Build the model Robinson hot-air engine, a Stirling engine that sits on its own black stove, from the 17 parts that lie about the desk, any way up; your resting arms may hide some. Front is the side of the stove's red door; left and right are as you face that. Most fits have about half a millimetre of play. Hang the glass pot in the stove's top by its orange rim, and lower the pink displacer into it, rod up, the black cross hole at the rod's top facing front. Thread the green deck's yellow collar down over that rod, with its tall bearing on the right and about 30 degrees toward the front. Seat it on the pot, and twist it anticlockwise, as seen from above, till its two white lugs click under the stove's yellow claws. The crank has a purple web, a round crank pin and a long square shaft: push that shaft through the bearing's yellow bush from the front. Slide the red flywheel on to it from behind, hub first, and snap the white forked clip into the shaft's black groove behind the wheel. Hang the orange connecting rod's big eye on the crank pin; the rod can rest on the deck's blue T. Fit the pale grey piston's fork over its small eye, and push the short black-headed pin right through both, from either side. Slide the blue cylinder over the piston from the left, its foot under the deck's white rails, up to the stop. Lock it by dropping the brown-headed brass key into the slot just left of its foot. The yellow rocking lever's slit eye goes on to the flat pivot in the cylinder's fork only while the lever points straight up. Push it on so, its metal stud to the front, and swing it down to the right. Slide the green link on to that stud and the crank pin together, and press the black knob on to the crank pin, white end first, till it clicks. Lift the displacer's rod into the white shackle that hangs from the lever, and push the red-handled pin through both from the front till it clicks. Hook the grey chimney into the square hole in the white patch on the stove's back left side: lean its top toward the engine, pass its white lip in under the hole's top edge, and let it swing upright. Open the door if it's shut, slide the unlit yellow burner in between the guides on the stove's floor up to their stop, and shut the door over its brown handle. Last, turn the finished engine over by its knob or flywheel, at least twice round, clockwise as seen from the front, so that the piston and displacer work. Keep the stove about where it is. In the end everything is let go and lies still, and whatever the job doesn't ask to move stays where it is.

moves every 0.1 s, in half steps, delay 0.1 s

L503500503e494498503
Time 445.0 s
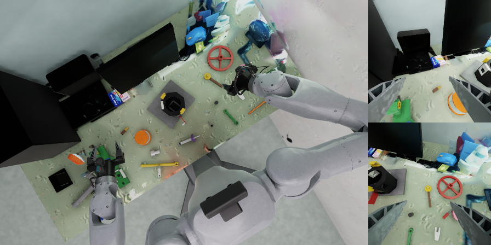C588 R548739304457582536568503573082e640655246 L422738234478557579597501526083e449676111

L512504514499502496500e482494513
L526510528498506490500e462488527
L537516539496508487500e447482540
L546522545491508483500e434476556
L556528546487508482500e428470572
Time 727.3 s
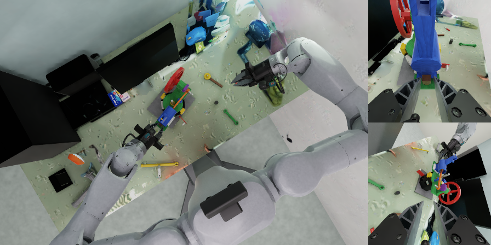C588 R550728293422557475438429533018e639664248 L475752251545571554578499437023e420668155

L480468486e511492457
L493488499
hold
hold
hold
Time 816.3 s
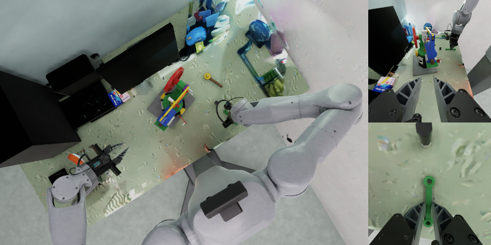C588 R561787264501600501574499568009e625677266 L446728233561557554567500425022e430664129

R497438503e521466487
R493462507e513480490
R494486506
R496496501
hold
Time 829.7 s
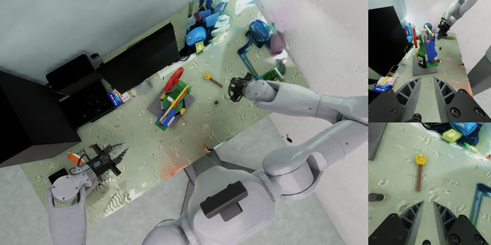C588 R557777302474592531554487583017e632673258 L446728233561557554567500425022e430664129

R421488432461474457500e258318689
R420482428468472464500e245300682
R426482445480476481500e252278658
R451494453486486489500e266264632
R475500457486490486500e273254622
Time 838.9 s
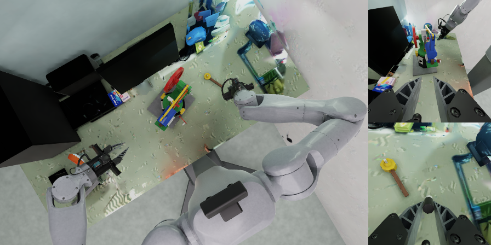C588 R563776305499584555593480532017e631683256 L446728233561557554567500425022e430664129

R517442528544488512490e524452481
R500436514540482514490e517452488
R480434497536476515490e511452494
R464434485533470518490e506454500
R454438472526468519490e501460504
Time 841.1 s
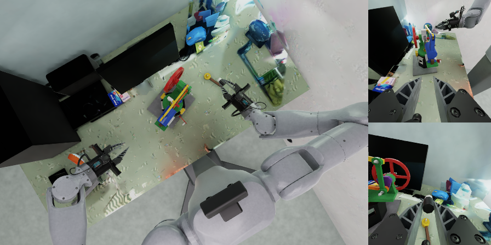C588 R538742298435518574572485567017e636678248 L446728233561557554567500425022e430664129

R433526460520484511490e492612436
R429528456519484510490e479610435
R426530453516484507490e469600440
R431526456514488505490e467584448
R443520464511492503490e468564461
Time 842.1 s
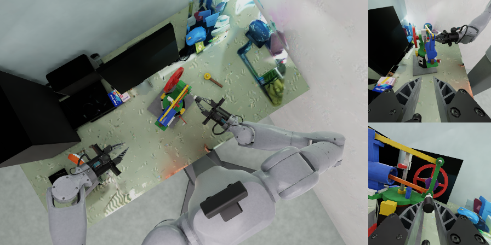C588 R515750283421499562560474576017e630708231 L446728233561557554567500425022e430664129

hold
R499502504
R496502507500502497490
R496502507499502496490
R493498507
R492496506
R492496506
R493498507
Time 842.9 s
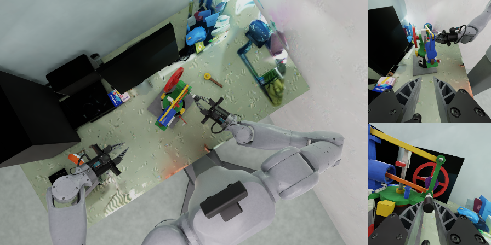C588 R514750284422501562560474576017e629708231 L446728233561557554567500425022e430664129

R493500507
R493500507
R496500504
hold
hold
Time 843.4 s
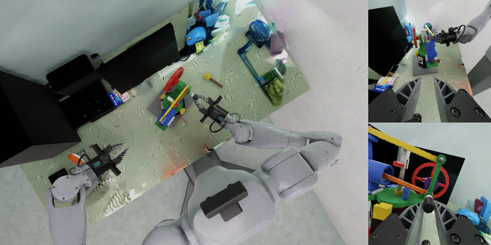C588 R512750286422501562560474576017e628710231 L446728233561557554567500425022e430664129

hold
R497500503
R494500503
R493500504
R493500504
R494498506
R494498506
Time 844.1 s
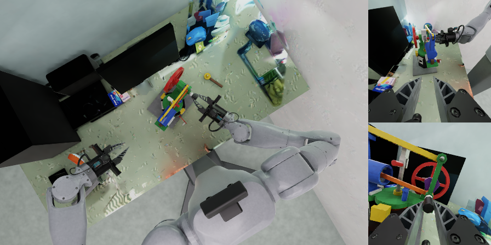C588 R511750287422501562560474576017e628710231 L446728233561557554567500425022e430664129

R493498507
R492498506
R493500504
R496498504
R497498503
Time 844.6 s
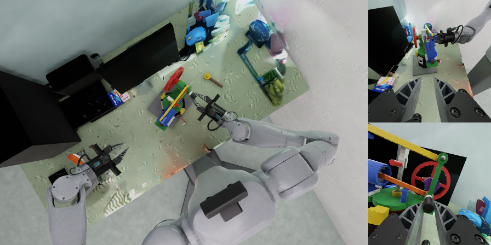C588 R510751287422501563560474576017e627711232 L446728233561557554567500425022e430664129

R497498503
R497498503
R497498503
R497498503
R497498503
R497498503
R497498503
R497498503
R497498503
R497498503
R497498503
R497498503499500501490
R499498501496500504490
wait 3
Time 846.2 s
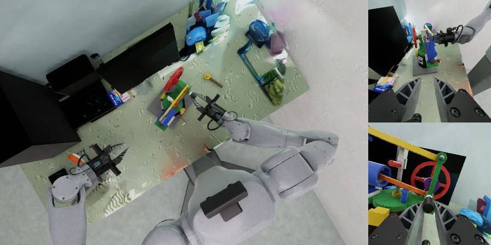C588 R510751287422501563561476576017e627711232 L446728233561557554567500425022e430664129

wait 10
R499498501501500501514
R499498501501500501508
R499498501501500499505
hold
hold
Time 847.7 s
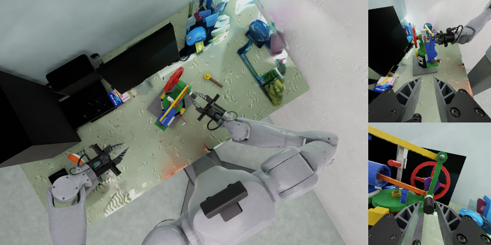C588 R510751288422501563561476576025e626712231 L446728233561557554567500425022e430664129

hold
hold
hold
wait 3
R510500493
R520500486
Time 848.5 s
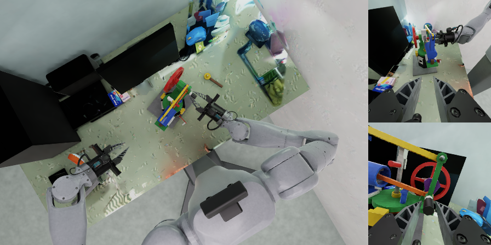C588 R510750287422501563560475576025e627711231 L446728233561557554567500425022e430664129

R525502480
R524504481
R512498479499498501500
R504492473499494501500
R498490470499492499500
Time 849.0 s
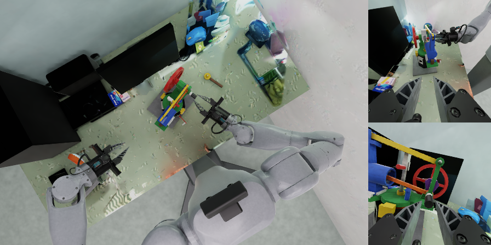C588 R514749283421500561559476577025e630707231 L446728233561557554567500425022e430664129

R498490470499492499500
R500494480
R493496482500494500500
R487492479500492500500
R483486478499492499500
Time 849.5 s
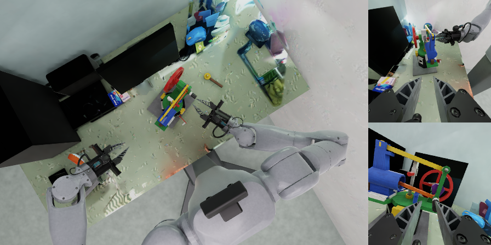C588 R512746277417500556555476580025e632705232 L446728233561557554567500425022e430664129

R483484480499490499500
R483484480499490501500
R483486480500492500500
R486488483500494500500
R483486486499492501475
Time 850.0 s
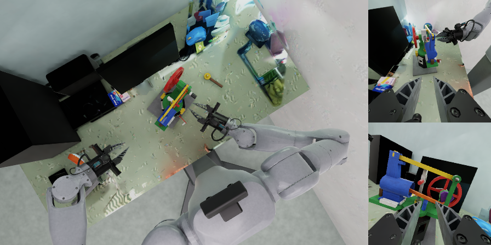C588 R508742273414501550549476584025e632704233 L446728233561557554567500425022e430664129

R480488486500492500475
R479484485500492500489
R479484482499490501500
R479484485499490501500
R483488489500494500500
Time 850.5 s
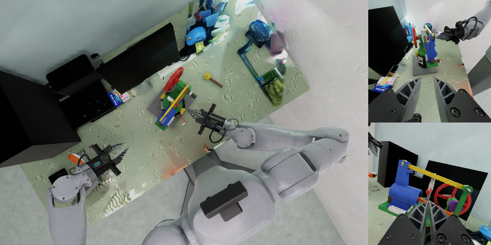C588 R503739269410501543542476588000e631705234 L446728233561557554567500425022e430664129

R487494496
R492498500
R492500503
R493502504
R493502504
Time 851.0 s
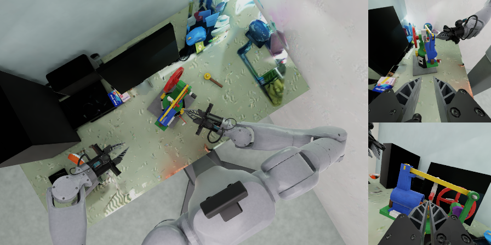C588 R500737269409500542541476588000e630706235 L446728233561557554567500425022e430664129

R493504504
R493504504
R493504504
R493502504
R493504504
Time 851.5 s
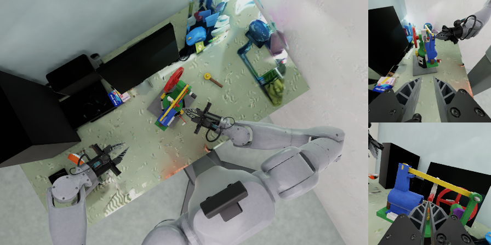C588 R499737270409501542541476588000e629707235 L446728233561557554567500425022e430664129

R493504504
R496504504
hold
hold
hold
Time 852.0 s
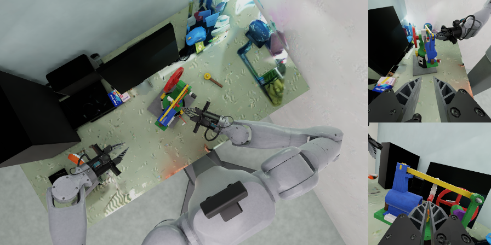C588 R498738271409501542541476588000e628708235 L446728233561557554567500425022e430664129

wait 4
R497500500
R494500503
R496500504
R496500504
R493500504
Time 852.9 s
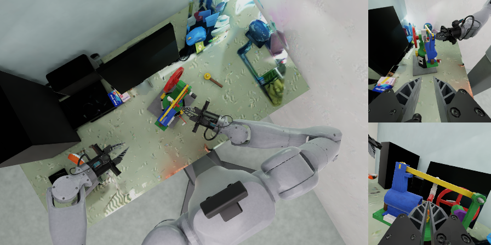C588 R497738272409501542541476588000e628709235 L446728233561557554567500425022e430664129

R494500503
R496500504
R494500506
R496500504
R497500503
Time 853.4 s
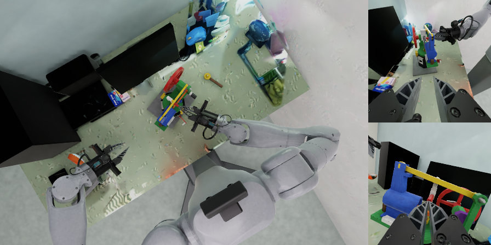C588 R496738272409501542541476588000e627709235 L446728233561557554567500425022e430664129

R499500504
R499500504
R499500504
R499500504
R499500504
R499500504
R499500504
R499500504
R499500504
R499500504
R499500504
R499500504
R513500498e510490496
R546500487e532468484
R572500469e548446477
R560504467e541450481
R529504478e520474491
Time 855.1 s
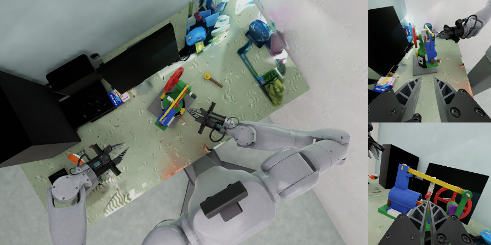C588 R506738268409500542541476588000e632704233 L446728233561557554567500425022e430664129

R510500493
hold
hold
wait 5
R504506504500500497500e501498501
R519524521497504492500e507490501
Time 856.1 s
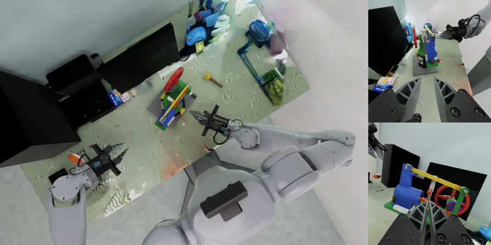C588 R507738268409501542541476588000e635700232 L446728233561557554567500425022e430664129

R542550540493510482500e513476504
R567572557490514470500e518464507
R590586571487518462500e523450511
R609592578485520458500e523442517
R624590582484520454500e519436524
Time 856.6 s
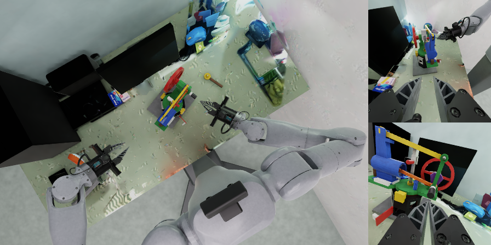C588 R525755284420528553547474584000e638691235 L446728233561557554567500425022e430664129

R633584581481520454500e515430531
R633572579481520454500e509428539
R624560573480518455500e499430547
R606546563477516461500e491436552
R584536554475514465500e482442558
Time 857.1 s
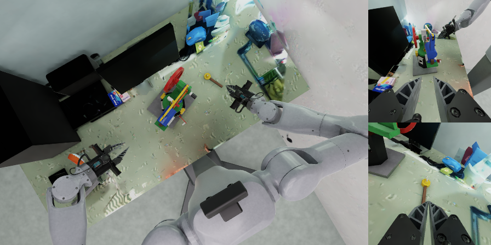C588 R557771304449565557553471580000e639676244 L446728233561557554567500425022e430664129

R559528540474510469500e474452561
R529524525474508475500e467462563
R503526508471506481500e461474563
R482526493469504486500e458486560
R466520486470504491500e460494553
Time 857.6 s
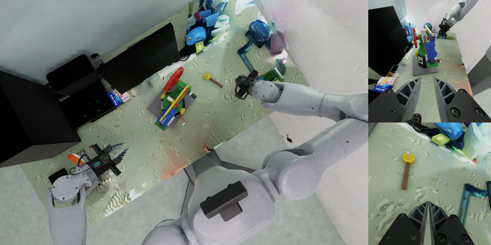C588 R563778310469586540556482581000e632667259 L446728233561557554567500425022e430664129

R453516477472502495500e461502546
R451518467475500498500e465506539
R457514467479500499500e471508530
R467510471483500500500e478508520
R480506483489500500500e487506513
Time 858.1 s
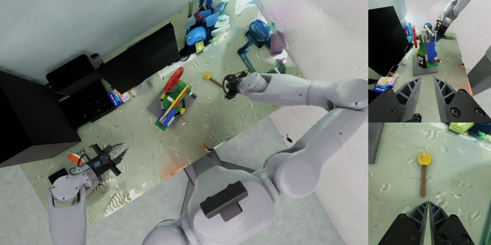C588 R552780303471593522557498582000e625667267 L446728233561557554567500425022e430664129

R494504494e494502506
hold
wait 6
L499502499e500500500
L496512496499500504500e500500500
L490526490496502510500e500500500
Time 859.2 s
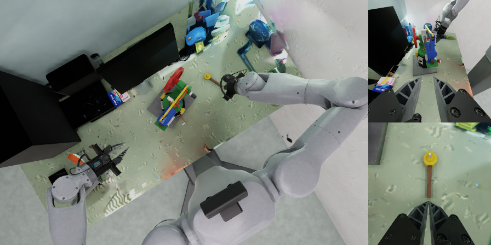C588 R551781302472594520557500582000e624667269 L445729233561558554566500425022e430664129

L484538482493502513500e501500499
L481548476490500516500e503498497
L474558469489500520500e503498497
L470562462488502524500e503498494
L465566458485504527500e503498497
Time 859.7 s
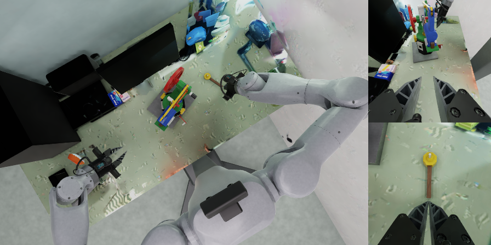C588 R551781302472594520557500582000e624667269 L439742226550572548565506424022e430663129

L461572451483504529500e503498497
L457574447485506530500e503496494
L451572441485508533500e503496494
L447568437485510536500e504496493
L444564434484512537500e504494493
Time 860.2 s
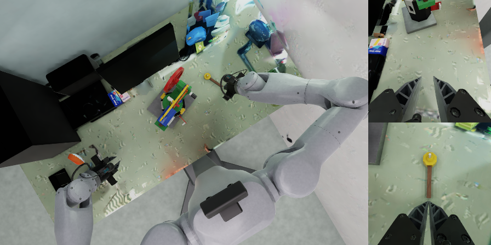C588 R551781302472594520557500582000e624667269 L425760213526590534556515418022e431663128

L442558433484514537500e503494494
L440552433485518538500e504494493
L437544436486520540500e504494493
L440538439485522538500e506494494
L445530444486526537500e504492496
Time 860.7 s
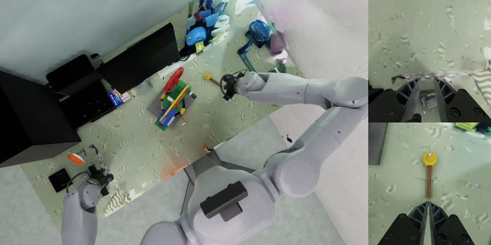C588 R551781302472594520557500582000e624667269 L408772197495598520533520408022e432661126

L448522450489528537500e504490496
L453516454489530534500e506490494
L457512461489532531500e504492496
L463508469491534530500e504492496
L470506474492534528500e504492496
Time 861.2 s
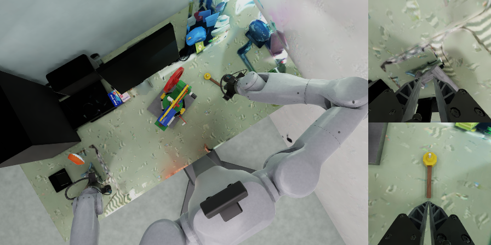C588 R551781302472594520557500582000e624667269 L394776188468593517497518402022e433659125

L478504479493534524500e504490496
L487502482492536523500e503490497
L493502487492536520500e503490497
L500502494493536516500e503492497
L506502494495534514500e503492497
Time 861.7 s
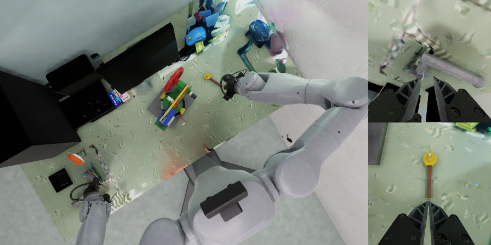C588 R551781302472594520557500582000e624667269 L389775186456586526461508408022e434657125

L510502493493532513500e501492499
L513504496495528511500e501492499
L514502500497526509500e501494499
L517504497494524506500e501494499
L515504496496520504500e501494499
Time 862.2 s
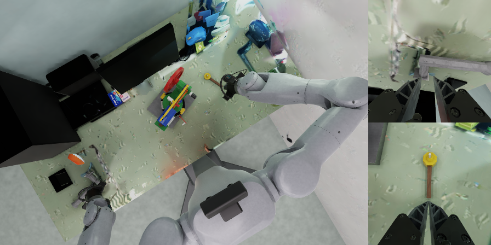C588 R551781302472594520557500582000e624667269 L392775186455583534438499421022e434656124

L514504497497516503500e500496500
L510502496497510503500e500496500
L507502498499506501500e500498500
Le500500500
hold
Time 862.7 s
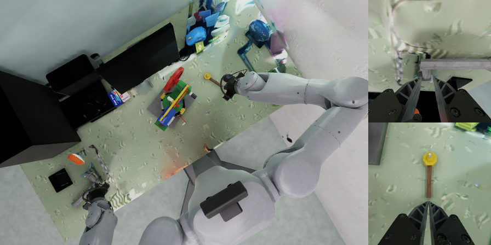C588 R551781302472594520557500582000e624667269 L394776186457582537431497427022e434655124

hold
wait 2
L500500500500500500516
L500500500500500500516
L500500500500500500509
hold
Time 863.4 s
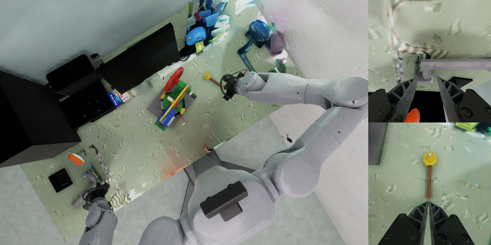C588 R551781302472594520557500582000e624667269 L394776186457582537431497427037e434656125

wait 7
L490518510
L483532517
L482536521
L490520513
L492516511
